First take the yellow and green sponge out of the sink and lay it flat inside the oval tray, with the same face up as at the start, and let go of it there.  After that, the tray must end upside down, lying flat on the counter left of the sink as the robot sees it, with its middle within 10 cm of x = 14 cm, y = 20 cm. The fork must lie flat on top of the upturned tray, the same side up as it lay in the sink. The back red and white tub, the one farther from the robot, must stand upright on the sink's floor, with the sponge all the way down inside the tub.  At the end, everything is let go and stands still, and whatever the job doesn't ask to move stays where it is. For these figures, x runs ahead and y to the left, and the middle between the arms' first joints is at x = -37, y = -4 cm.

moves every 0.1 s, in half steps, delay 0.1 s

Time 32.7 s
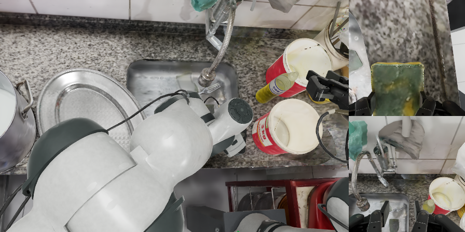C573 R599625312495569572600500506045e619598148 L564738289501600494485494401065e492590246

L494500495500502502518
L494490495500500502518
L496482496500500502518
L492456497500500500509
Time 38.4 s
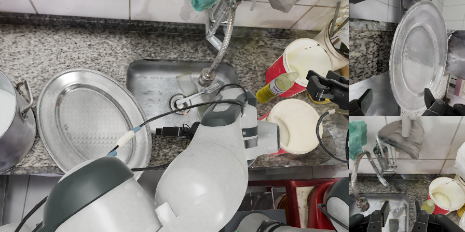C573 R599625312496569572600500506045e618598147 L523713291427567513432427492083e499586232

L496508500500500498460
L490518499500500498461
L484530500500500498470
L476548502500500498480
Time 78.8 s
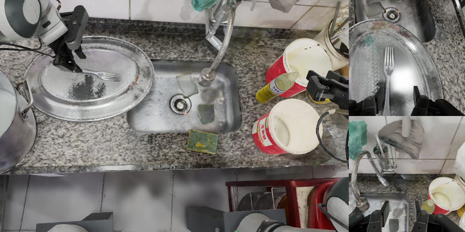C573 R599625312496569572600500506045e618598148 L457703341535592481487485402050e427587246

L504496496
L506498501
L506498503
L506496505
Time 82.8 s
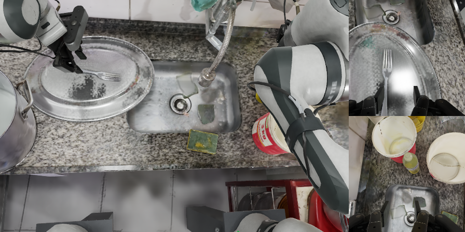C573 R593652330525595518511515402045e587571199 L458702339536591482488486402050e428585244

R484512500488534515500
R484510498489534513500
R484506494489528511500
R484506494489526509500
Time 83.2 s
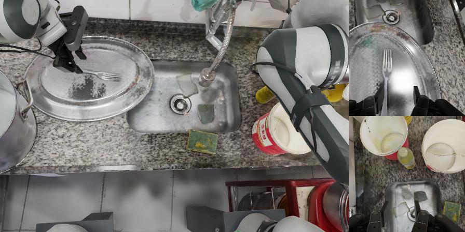C573 R593655333521597511496512401045e589570207 L458702339536591482488486402050e428585244

R486506495489526509500
R486506495489526509500
R489506493491524509500
R489504493491522507500
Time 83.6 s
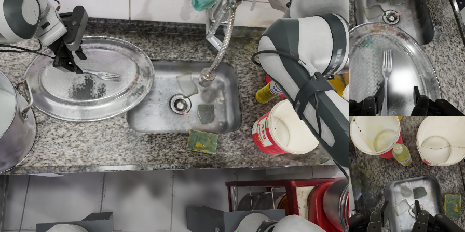C573 R592657334518598506485509402045e592569212 L458702339536591482488486402050e428585244

R491500489491516505500
R491496485494512503500
R491492485494508501500
R494492483494506501500
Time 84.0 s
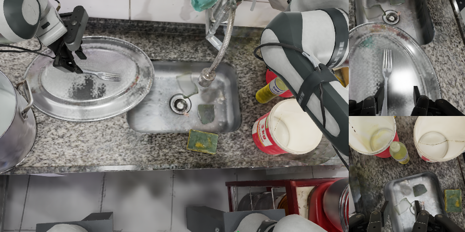C573 R591658335516599504480508402045e593569214 L458702339536591482488486402050e428585244

R494492481494506501500
R493494485496504502500
R495496489
R499498494
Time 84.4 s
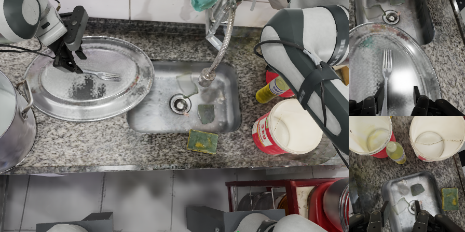C573 R590658333516599502478505403045e593569215 L458702339536591482488486402050e428585244

R500498496
R502498496
R502498496
R502498498
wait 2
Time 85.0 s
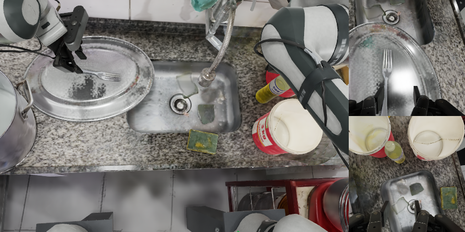C573 R590657333515599501477505403045e593569214 L458702339536591482488486402050e428585244

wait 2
R502502498
R502502498
R500500498502502500500e494500495
R496492500506510503500e481504486
R490480503511522507500e460508474
R485472509519534510500e433516463
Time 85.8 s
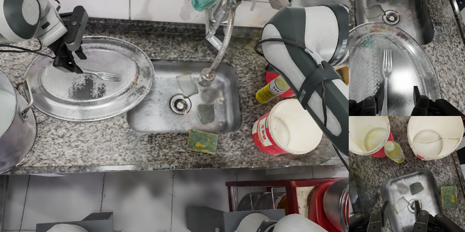C573 R589657333514599502475505403045e591569213 L458702339536591482488486402050e428585244

R484470517525546510500e403528460
R487482527529556509500e377544464
R498502538530564505500e353562478
R517532548530570501500e337580500
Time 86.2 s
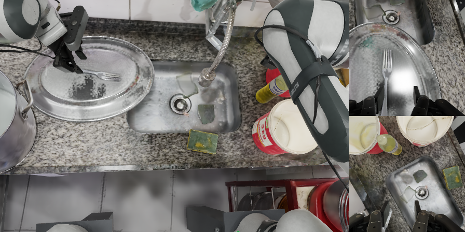C573 R585653335505600508453510412045e580573210 L458702339536591482488486402050e428585244

R543562556526574499500e333598528
R570588563525576494500e338614553
R596606564521576492500e354622574
R611612559519574490500e377626586
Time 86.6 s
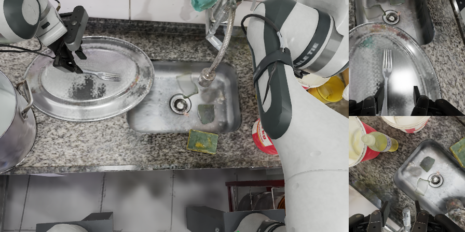C573 R588664342504599515425513435045e560584215 L458702339536591482488486402050e428585244

R614604551515566489500e401618587
R602584542513554487500e426604575
R573552533511538489500e451576551
R537516528511522491500e470548523
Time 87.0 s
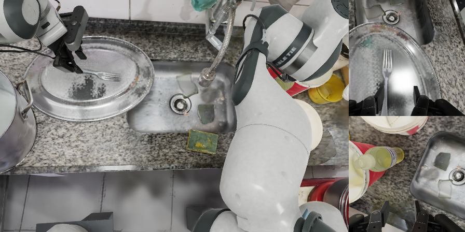C573 R604682346511598516409516463045e547598227 L458702339536591482488486402050e428585244

R510492525511510493500
R492478523511504495500
R488476521510502497500
R486476521508500499500
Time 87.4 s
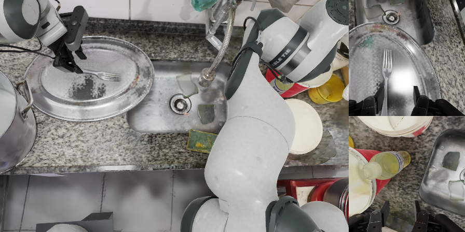C573 R609686347515598516407519469045e544604231 L458702339536591482488486402050e428585244

R486476521508500499500
R486478517508500499500
R489482511
R493490505
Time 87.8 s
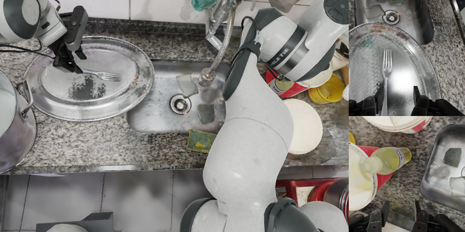C573 R608684349516597519407521470045e543604230 L458702339536591482488486402050e428585244

R498496502
hold
hold
hold
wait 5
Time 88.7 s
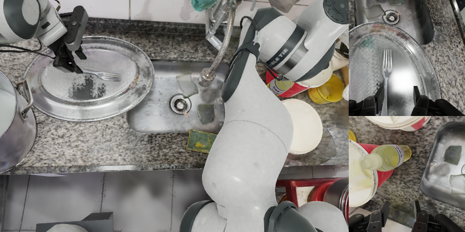C573 R607683350516597520407522470045e543604230 L458702339536591482488485402050e428585244

hold
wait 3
R508504505500504500500
R517508512502510500500
R538516524506524499500
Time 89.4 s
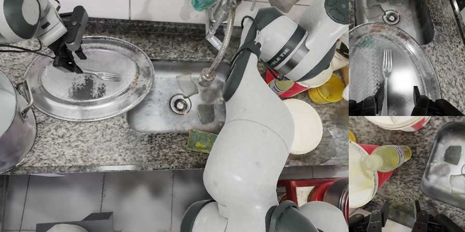C573 R608683350516597520407521471045e544604230 L458702339536591482488485402050e428585244

R555524535510536499500
R568528545510544497500
R576530550510548497500
R575532552509548495500
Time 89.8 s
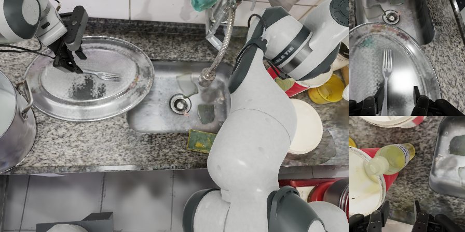C573 R615686353517596521403520488045e545605236 L458702339536591482488485402050e428585244

R573534551509546495500
R560544544505536492500
R547550537503524492500
R530540527501514492500
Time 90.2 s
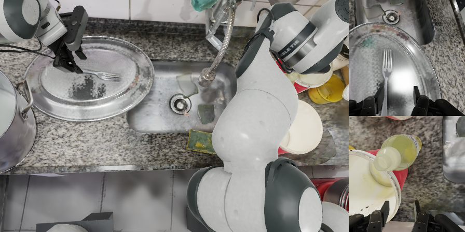C573 R625691358520596521402519509045e547609245 L458702339536591482488485402050e428585244

R520538518499508492500
R515534513497506494500
R513534513497504494500
R513532513497504494500
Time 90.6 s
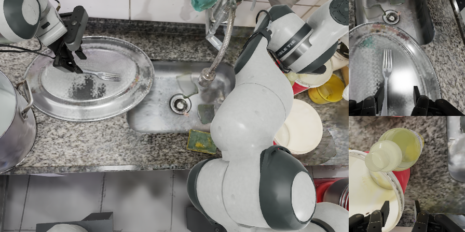C573 R627697360521596519403519513045e547612249 L458702339536591482488485402050e428585244

R513528511499502494500
R513526509497502494500
R513524509497502494500
R513524509496502496500
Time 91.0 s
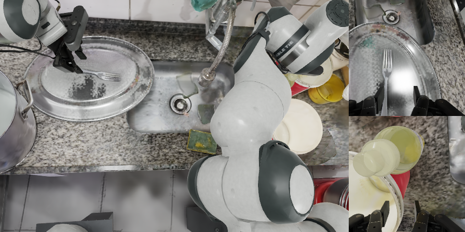C573 R628700360521596518403519513045e548613251 L458702339536591482488485402050e428585244

R513522509496502496500
R511518509497500494500
R509512509499500494500
R507510509499500494500
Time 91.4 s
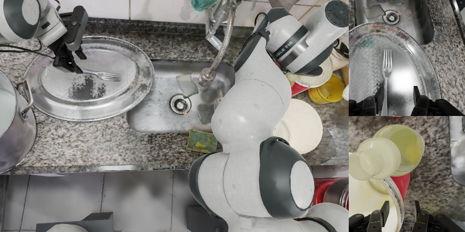C573 R629702360520596517403518514045e548613252 L458702339536591482488485402050e428585244

R507508509499500494500
R507508507499500494500
R507508507499500494500
R508506505
R506504503
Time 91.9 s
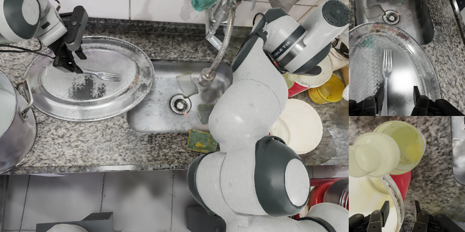C573 R629703361522596517403520513045e548615253 L458702339536591482488485402050e428585244

hold
hold
R496498498
R494496497
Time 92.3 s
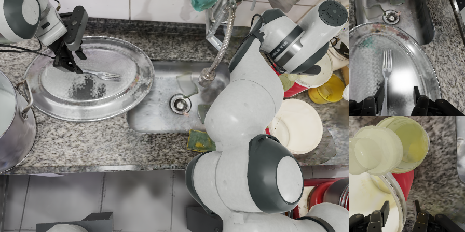C573 R630704361524596516403522513045e547617254 L458702339536591482488485402050e428585244

R494498497
R494498497
R494498497
R494498497
R496496498
R496496498
R496496498
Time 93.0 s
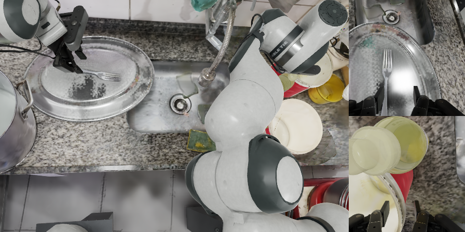C573 R630704361524596516403522513045e547617254 L458702339536591482488485402050e428585244

R496496498
R496498498
hold
hold
hold
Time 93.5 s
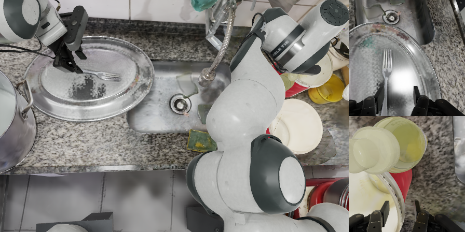C573 R629703361523596516403521514045e547617254 L458702339536591482488485402050e428585244

hold
hold
R502500496498500500460
R502500496500500500460
R502500498500500500460
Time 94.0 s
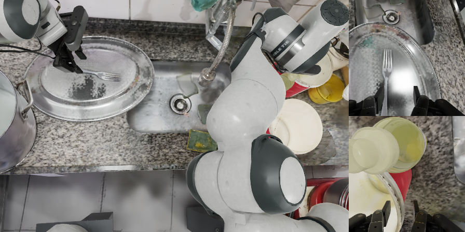C573 R629703361523596516403520514036e547616254 L458702340536591482488485402050e428585244

R502500498500500498470
R502498498500500498480
R502498498500500498487
R502498498500500498487
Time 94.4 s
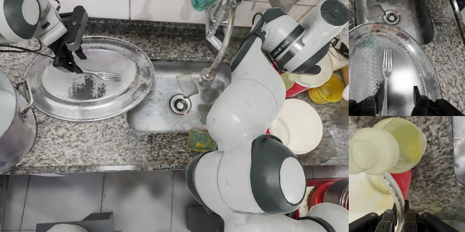C573 R629703361523596516403520514013e547616253 L458702339536591482488485402050e428585244

R502498498500500498487
R495496506502494498490
R489494511504488498490
R476486524508476499490
R462476535512464499490
R452472536512454499490
R447470531512450499490
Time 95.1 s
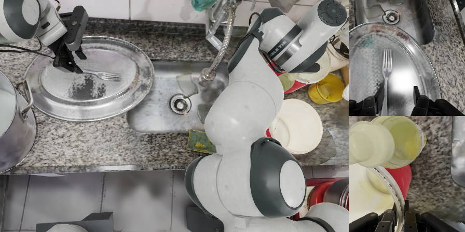C573 R626702363522596520402522503013e547615252 L458702339536591482488485402050e428585244

R446472523508448501490
R446474517506446501490
R449476511504446502490
R449478507502446502490
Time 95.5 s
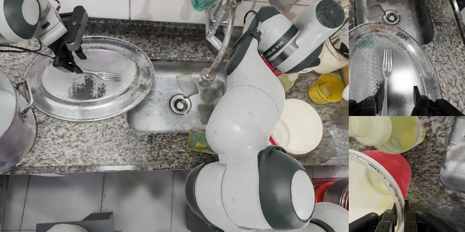C573 R617699365517595526405522479013e547611248 L458702339536591482488485402050e428585244

R450482501500446504490
R448486495497446506490
R451490489493446507490
R449492485491446507490
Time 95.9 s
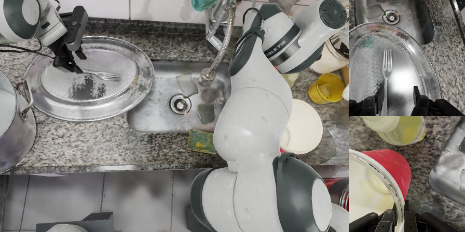C573 R610697365509596527413521455013e549605245 L458702339536591482488485402050e428585244

R452494479487446509490
R452492473487446509490
R453486467487446509490
R455478464489448509490
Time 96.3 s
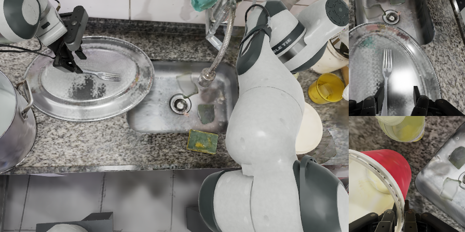C573 R603697362499597523427515434013e552600243 L458702339536591482488485402050e428585244

R465478470491462507490
R469470463493464507490
R470462455493464507490
R476462457493468507490
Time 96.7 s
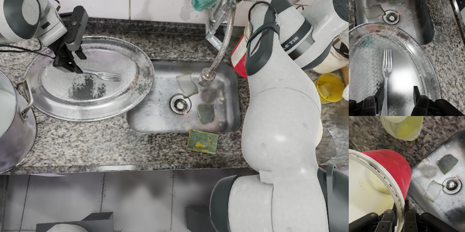C573 R598694357492598517441509420013e555595241 L458702339536591482488485402050e428585244

R479466464495474506490
R486478477498482504490
R493486485498488502490
R499492492498492502490
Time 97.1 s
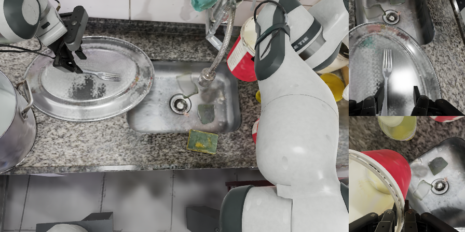C573 R595690352488598515449506414013e558591237 L458702339536591482488485402050e428585244

R500494496498494500490
R502494498
R502494500
R502494502
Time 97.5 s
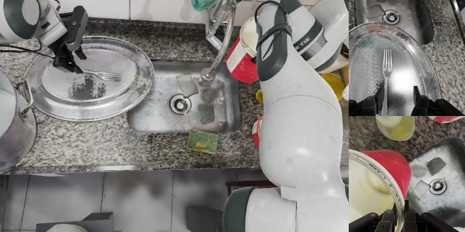C573 R595690351487598514450505413013e558590236 L458702339536591482488485402050e428585244

R500494502
R498494504
R498494504
R498496504
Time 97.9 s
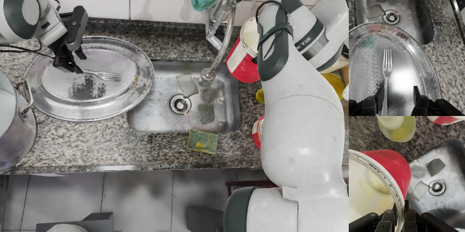C573 R595689351487598513452505413013e559590236 L458702340536591482488485402050e428585244

R500498504
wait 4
R500502502502498500490
R498500502
R494494497506492503490
R491486491508488503490
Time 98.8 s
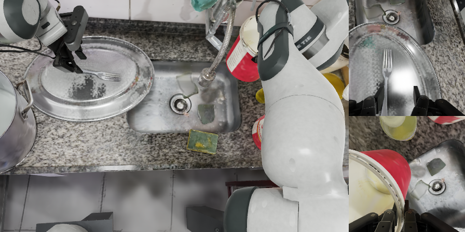C573 R595689351487598513453506412013e559589236 L458702340536591482488485402050e428585244

R489468469510480503490
R487454447510476503490
R484438416508472505490
R480430394504468504490
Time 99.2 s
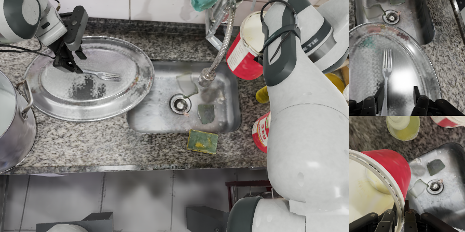C573 R594683348485598516461509408013e559587230 L458702340536591482488485402050e428585244

R477442389499468506490
R476456391498470504490
R481472406498474504490
R485494408496468500490
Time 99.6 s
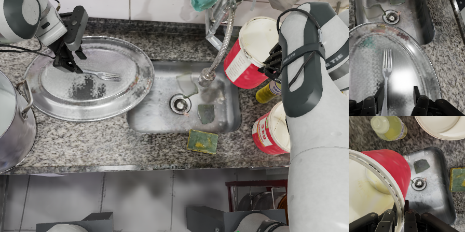C573 R591673334480597512475507403013e561583216 L458702340536591482488485402050e428585244

R489510406496464496490
R500538418495458491490
R511560427497456486490
R524578444496454482490
